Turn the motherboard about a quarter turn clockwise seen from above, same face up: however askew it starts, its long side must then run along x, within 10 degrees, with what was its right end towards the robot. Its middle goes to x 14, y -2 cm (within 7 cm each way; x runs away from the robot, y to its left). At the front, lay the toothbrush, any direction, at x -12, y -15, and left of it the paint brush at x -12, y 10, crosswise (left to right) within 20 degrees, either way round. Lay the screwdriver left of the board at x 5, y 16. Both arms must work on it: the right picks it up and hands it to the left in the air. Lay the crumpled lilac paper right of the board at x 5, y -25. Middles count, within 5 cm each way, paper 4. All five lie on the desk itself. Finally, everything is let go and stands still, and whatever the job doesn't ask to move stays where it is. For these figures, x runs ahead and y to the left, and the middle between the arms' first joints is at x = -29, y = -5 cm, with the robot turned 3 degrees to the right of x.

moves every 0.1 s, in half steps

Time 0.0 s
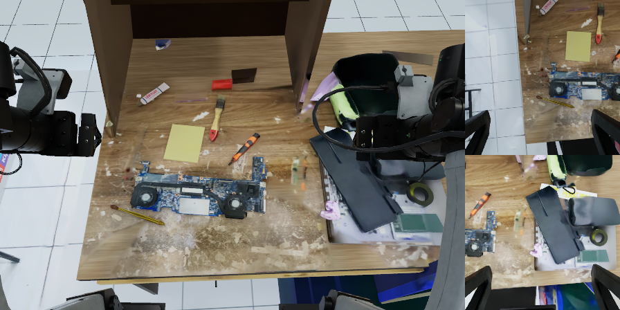C561 R572622322503589545600498497098 L434623325504588547600498495098

R500516498494510503464 L510510510498500500460
R497534496491518504464 L520520521496502501460
R495578493481534510483 L547544546494504501467
R494608491478548512500 L565562563492502501485
R495628485476560513500 L579578575490500500493
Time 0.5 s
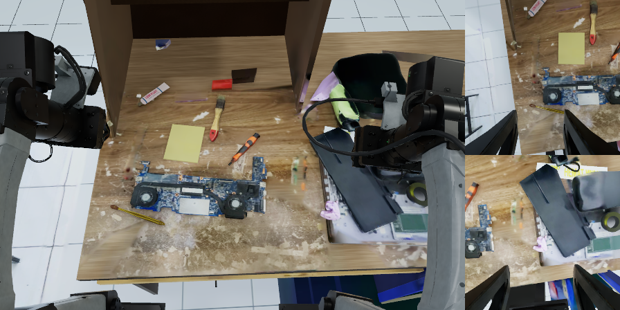C561 R571638321504594533598501483063 L443631334506589544599499489045

R494630481476566513500 L580584579488496500500
R494630479478568512500 L580584581488496502500
R494632481476570513500 L582586580488496502500
R493636483474570513500 L582584580490496502500
R493638483472568513500 L585578584492496501500
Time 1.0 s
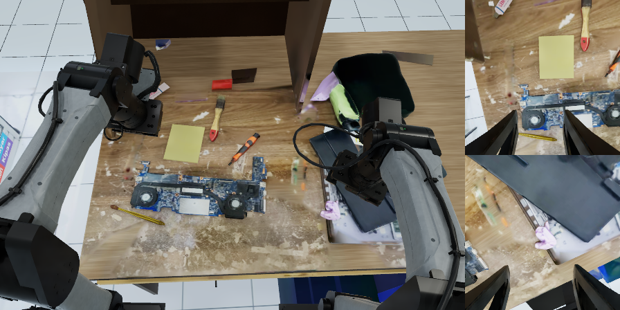C561 R569667317505599512584502445063 L461652350506594534599499485045

R493620485476558511500 L586568592496496501500
R494600487481548508500 L589560597500498500500
R493568493491532504500 L589558597500498500500
R493546495496520503500 L589558595500498500500
R496522499498510502500 L584556590500500500500
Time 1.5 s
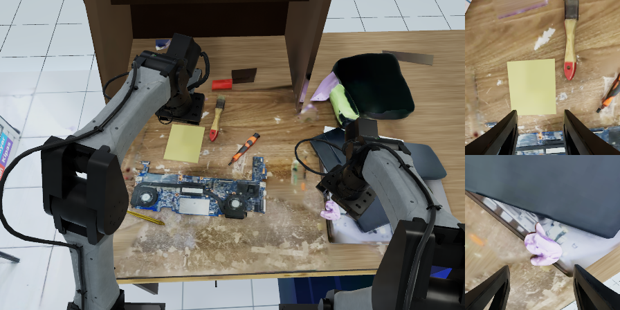C561 R569684315504600501569498427063 L480669368505596528599500483045

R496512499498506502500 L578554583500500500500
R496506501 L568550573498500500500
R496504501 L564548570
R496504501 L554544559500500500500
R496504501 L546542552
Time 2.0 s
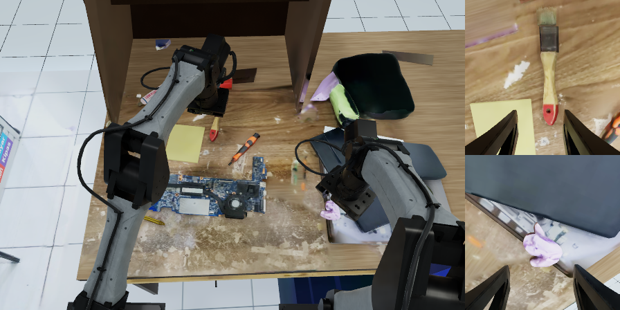C561 R569685315504600501568498426063 L492683381504597524598500481045

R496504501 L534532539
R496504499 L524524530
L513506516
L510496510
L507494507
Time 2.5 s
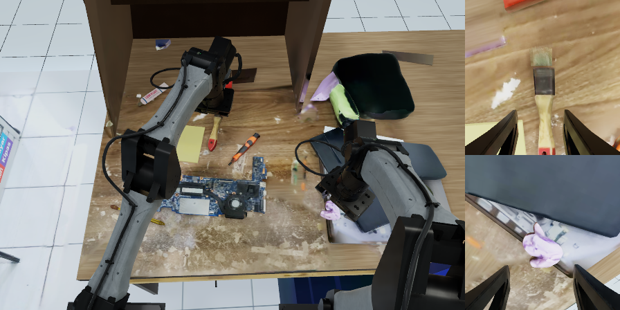C561 R569685315503600500567498426063 L495688385505597524598500481045

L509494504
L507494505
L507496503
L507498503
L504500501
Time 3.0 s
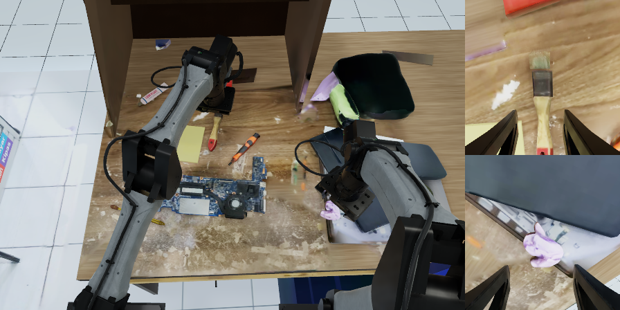C561 R568686315503600500567498426063 L496687386505596526598500482045

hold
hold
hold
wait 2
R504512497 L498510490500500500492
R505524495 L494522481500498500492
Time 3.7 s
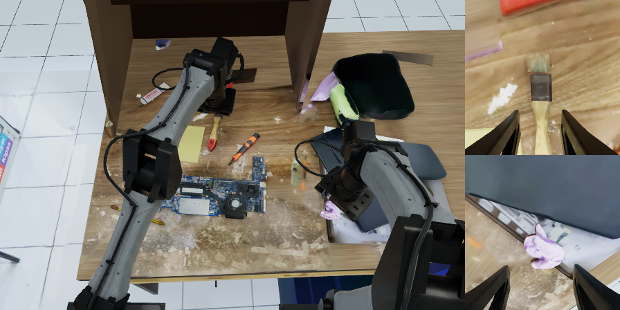C561 R568687315503600501567499426063 L496691386504597525598500482039

R505538493 L490532469
R504546491 L493512475
R504544491 L498496488508498497500
R504538491 L498508488
R505526495 L498512488
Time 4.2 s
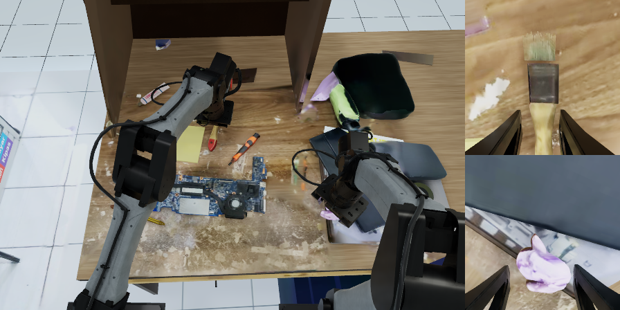C561 R568695315503600501567499426063 L495697384505596527599500483037

R503520495 L497516486
R504510497 L497516484
R504508497 L495516485
R504508497 L495516485
R504508497 L495516485
R504508497 L495516485
